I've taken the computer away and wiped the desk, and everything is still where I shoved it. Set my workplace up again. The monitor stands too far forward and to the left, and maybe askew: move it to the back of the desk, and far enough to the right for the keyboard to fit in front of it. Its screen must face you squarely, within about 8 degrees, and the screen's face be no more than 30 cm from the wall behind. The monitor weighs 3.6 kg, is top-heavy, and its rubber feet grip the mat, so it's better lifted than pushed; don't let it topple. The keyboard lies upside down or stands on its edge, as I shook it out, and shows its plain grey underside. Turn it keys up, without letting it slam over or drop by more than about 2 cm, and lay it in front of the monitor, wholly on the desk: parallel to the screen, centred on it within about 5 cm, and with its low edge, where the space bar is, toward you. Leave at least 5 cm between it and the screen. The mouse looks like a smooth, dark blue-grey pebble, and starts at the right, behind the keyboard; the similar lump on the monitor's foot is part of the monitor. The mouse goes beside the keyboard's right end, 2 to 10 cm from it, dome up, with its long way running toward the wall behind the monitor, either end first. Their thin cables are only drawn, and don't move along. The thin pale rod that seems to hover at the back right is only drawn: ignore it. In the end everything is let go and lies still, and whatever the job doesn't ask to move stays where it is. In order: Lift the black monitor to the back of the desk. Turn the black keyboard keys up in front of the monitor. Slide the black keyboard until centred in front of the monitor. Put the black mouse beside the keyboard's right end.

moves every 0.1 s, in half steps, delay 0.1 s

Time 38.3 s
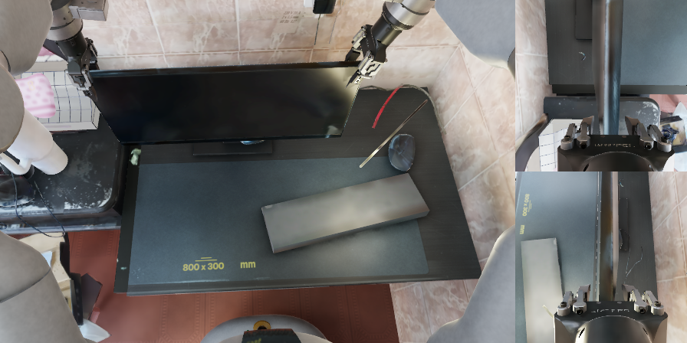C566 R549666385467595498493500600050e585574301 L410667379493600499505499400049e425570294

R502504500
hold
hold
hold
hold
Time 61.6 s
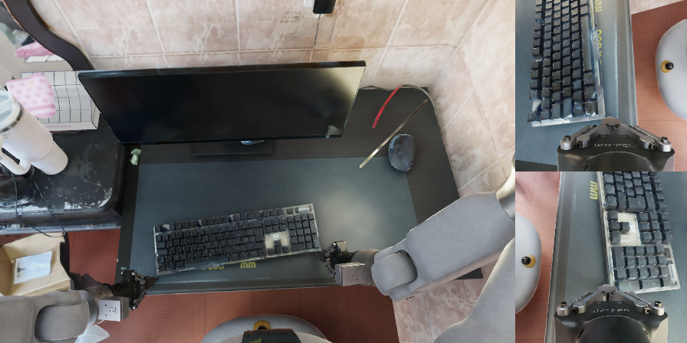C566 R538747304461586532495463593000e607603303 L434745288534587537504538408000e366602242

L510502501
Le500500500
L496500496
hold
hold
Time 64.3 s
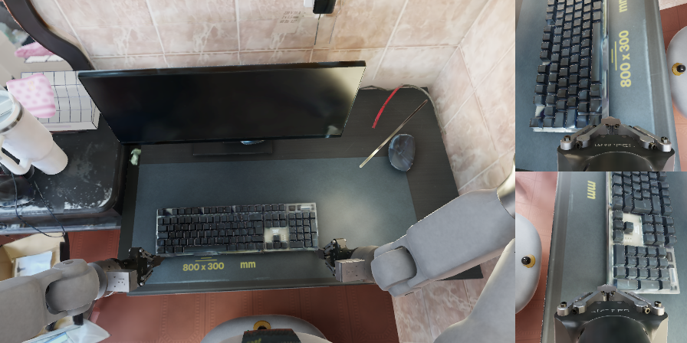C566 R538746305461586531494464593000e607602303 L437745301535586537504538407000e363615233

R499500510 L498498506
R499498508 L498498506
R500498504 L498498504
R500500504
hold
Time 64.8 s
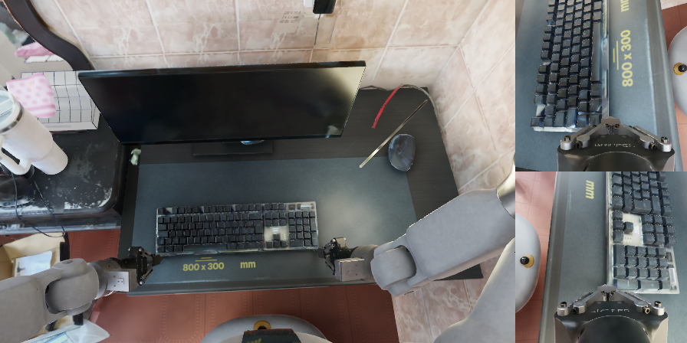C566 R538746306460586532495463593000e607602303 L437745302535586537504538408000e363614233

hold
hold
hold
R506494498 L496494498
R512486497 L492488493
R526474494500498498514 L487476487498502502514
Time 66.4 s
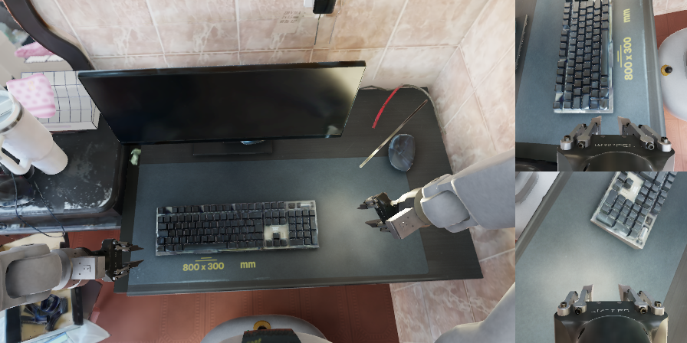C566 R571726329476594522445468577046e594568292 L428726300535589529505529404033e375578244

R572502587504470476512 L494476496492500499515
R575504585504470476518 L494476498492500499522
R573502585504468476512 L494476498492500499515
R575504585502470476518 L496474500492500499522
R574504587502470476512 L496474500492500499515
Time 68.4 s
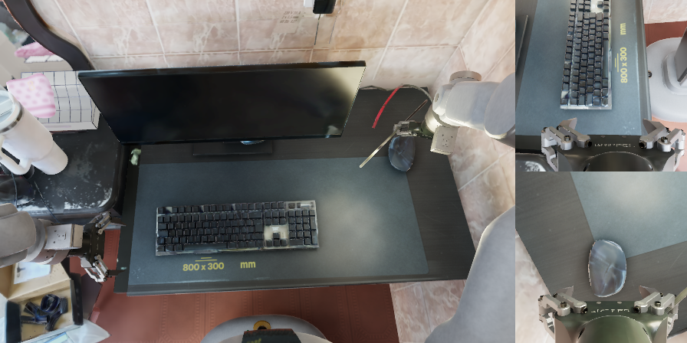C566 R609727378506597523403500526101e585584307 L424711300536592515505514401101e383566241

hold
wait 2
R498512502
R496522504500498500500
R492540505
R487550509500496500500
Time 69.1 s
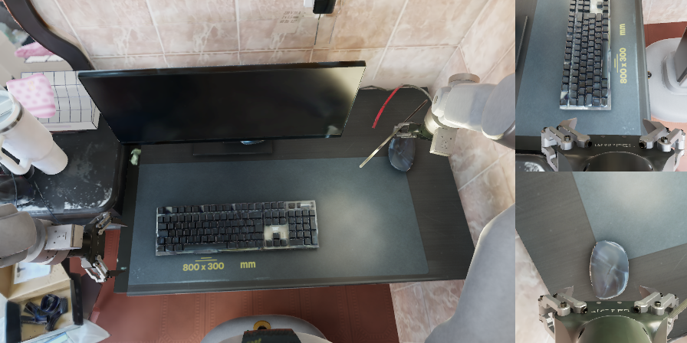C566 R609730379506597523403501525101e585587308 L425711300536592515505514401101e383566241

R489554507
R492550505e513542511
R494544504e516536507
R494542502
R496532502
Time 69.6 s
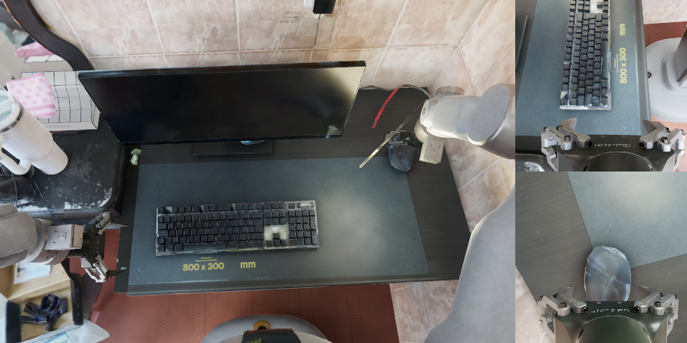C566 R608743380506597523403501524101e587596311 L425711300536592515505514401101e383566241

R498522502
R498510504502500502460
R496504504502500502460
R496502502500500500460
R496502500500498500460
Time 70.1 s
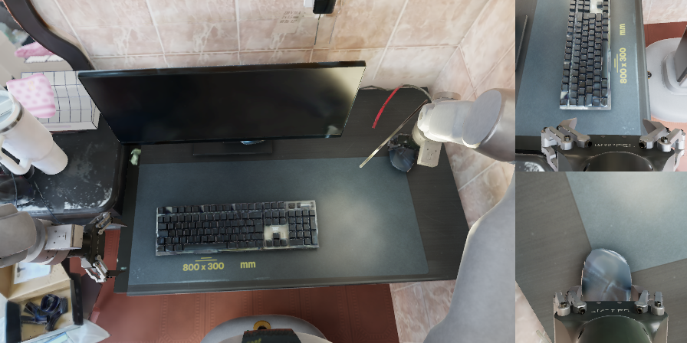C566 R608745380506597523403501524075e587599312 L425711300536592515505514401101e383566241

R494502502500498500460
R494502502500500502460
R496502500
hold
hold
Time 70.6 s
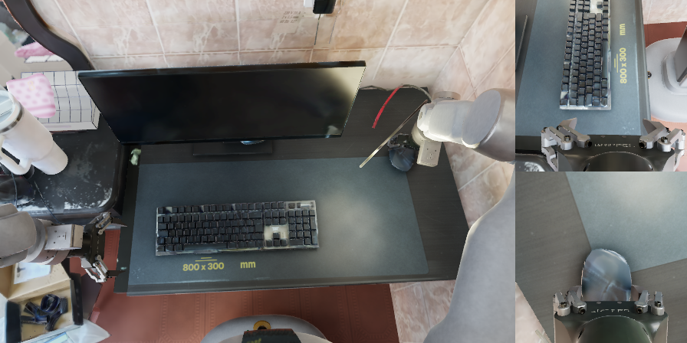C566 R608745380506597523403500523075e587598311 L425711300536592515505514401101e383566241

hold
R498492500
R498484500
R491472489
R487464481500496498490
R469474454500492498490
R452484435500490498490
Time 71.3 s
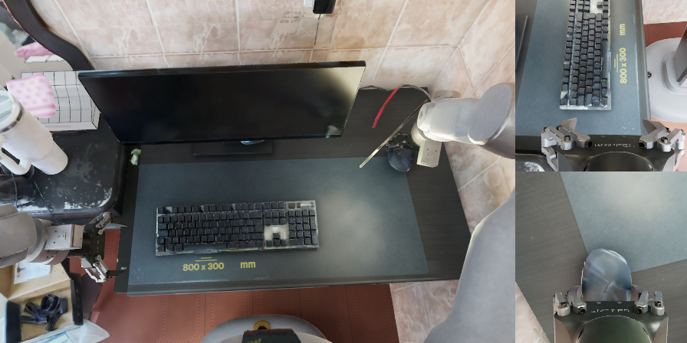C566 R604740376505597524402500521075e586592310 L425711300536592515505514401101e383566241

R440494414498490500490
R438496410498488500490e501456480
R436498406498488500490e505462480
R430498409498490500490
R432498409498488500490
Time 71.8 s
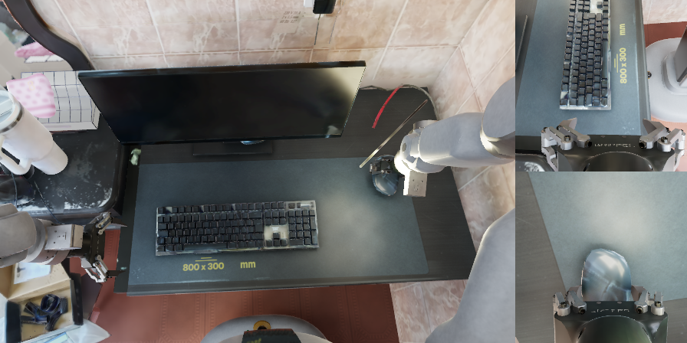C566 R587740354503597524401500511075e585582306 L425711300536592515505514401101e383566241

R432496409498486500490
R434498407498488500490e503482488
R432498409500488500490e509488491
R435500416500490500490
R441500420498490500490
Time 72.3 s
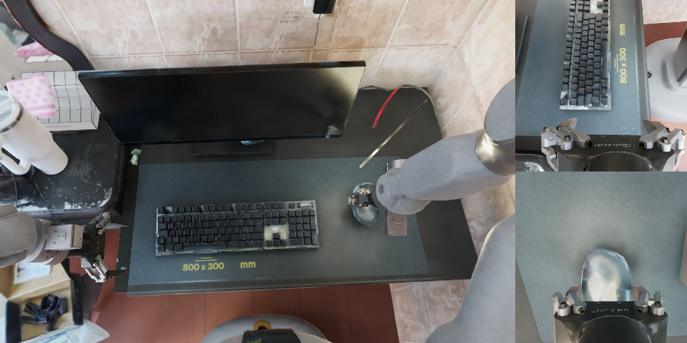C566 R570740333500597524400500500075e583579305 L425711300536592515505514401101e383566241

R460508443498492500490e506510504
R476516462498494500490e520520505
R491520485
R498520496
R504516502
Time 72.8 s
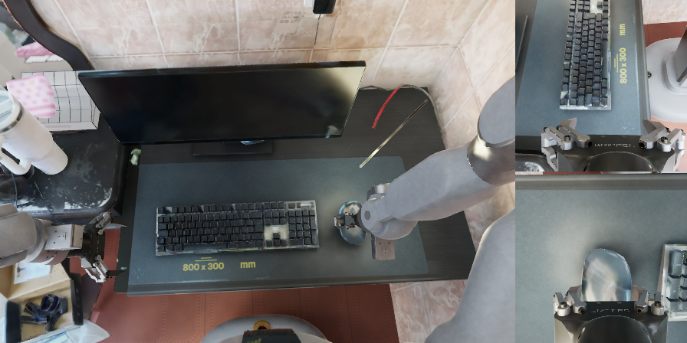C566 R564744324499597523400499496075e584582306 L425711300536592515505514401101e383566241

R506510504e522516501
R506504504e522510497
R504500504
R502498504
R504498504
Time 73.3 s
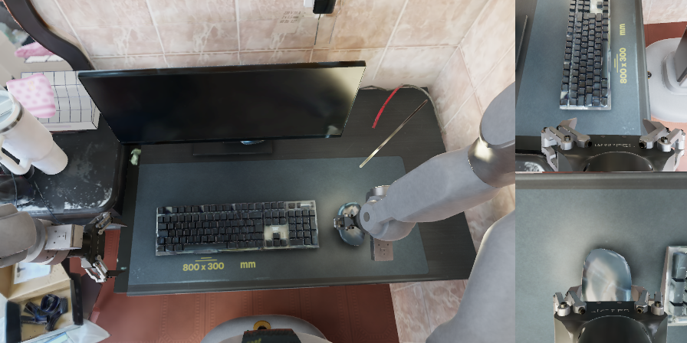C566 R564745325499597523400500496075e586585307 L425711300536592515505514401101e383566241

R504500502
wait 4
R500500500500500500528
R500500500500500500528
R500500500500500500524
R500500500500500500508
hold
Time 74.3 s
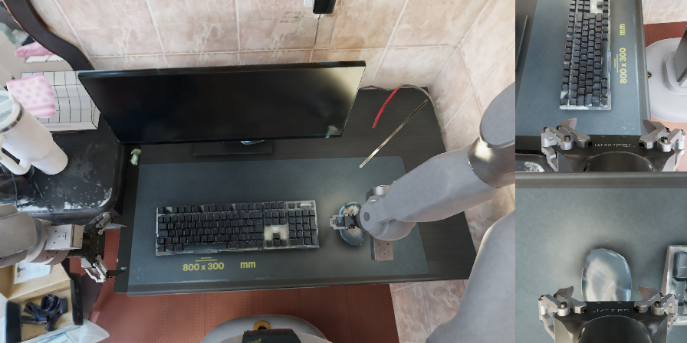C566 R564745325499597523400500496101e586583306 L425711300536592515505514401101e383566241

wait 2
R500478504
R500458506
R499434508
R499422508
R499414512
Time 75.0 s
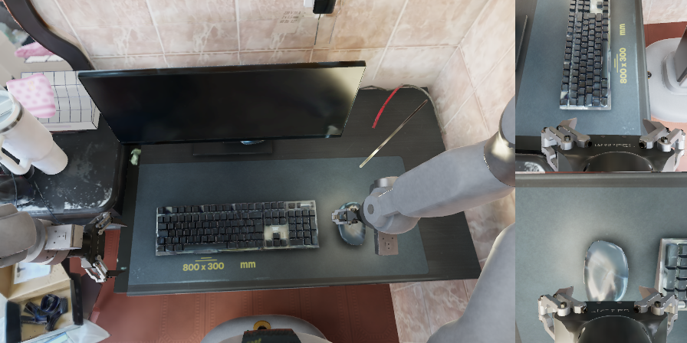C566 R564736326499597523400500496101e587576301 L425711300536592515505514401101e383566241

R499414512
R499428510
R499442508
R500470502
R500490500e511496491
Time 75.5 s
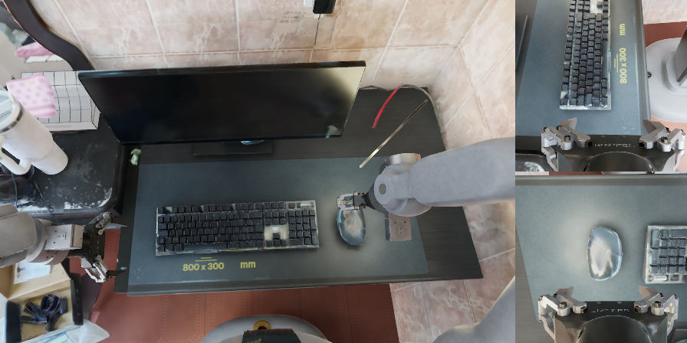C566 R564717329499597524400500496101e588561289 L425711300536592515505514401101e383566241

R500500494e510502499
R496500496
R496500496
R496500498
hold
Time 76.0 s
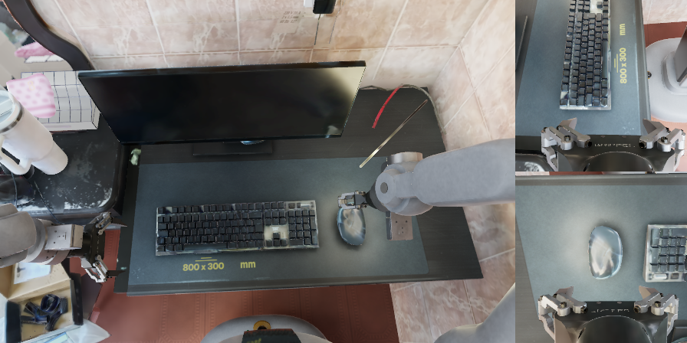C566 R564718329499597524400500496101e589561288 L425711300536592515505514401101e383566241

hold
hold
hold
hold
hold
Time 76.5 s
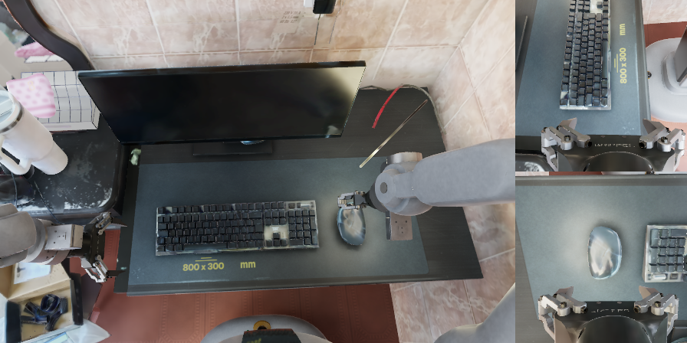C566 R564718329499597524400500496101e589561288 L425711300536592515505514401101e383566241

hold
hold
hold
hold
hold
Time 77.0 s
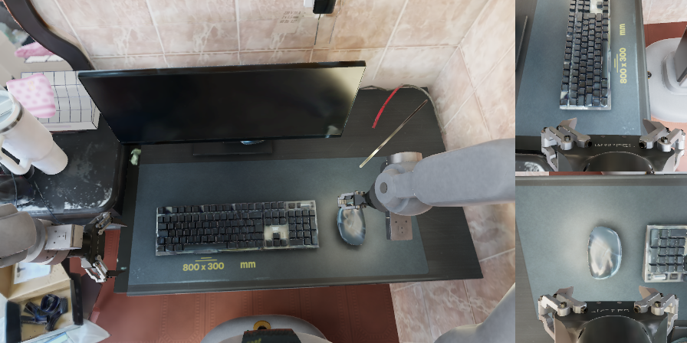C566 R564718329499597524400500496101e589561288 L425711300536592515505514401101e383566241

hold
hold
hold
hold
hold
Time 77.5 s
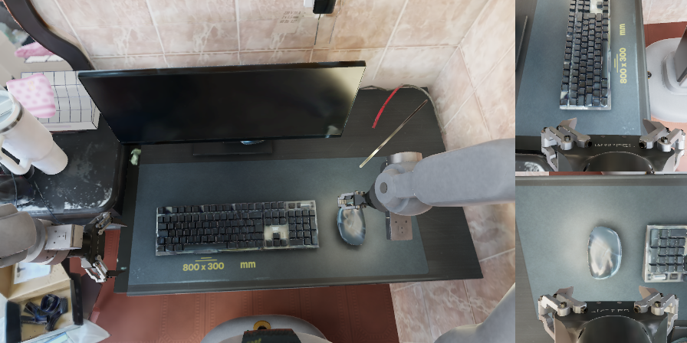C566 R564718329499597524400500496101e589561288 L425711300536592515505514401101e383566241

done
